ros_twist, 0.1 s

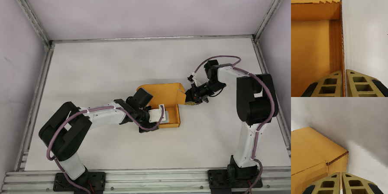R 323 -138 47, -15 73 -66, 7 -66 -75, 0. L 220 -9 38, 1 -59 -81, -100 -4 2, 2. Camera -141 21 943, 49 2 -87, -1 -100 -3

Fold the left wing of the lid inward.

right_twist: {linear: {x: -0.029, y: 0.018, z: 0.037}, angular: {x: 0.53, y: -0.17, z: -0.27}}
right_gripper: {position: 0.000}
left_twist: {linear: {x: 0.000, y: 0.000, z: 0.000}, angular: {x: 0.00, y: 0.00, z: 0.00}}
left_gripper: {position: 0.000}
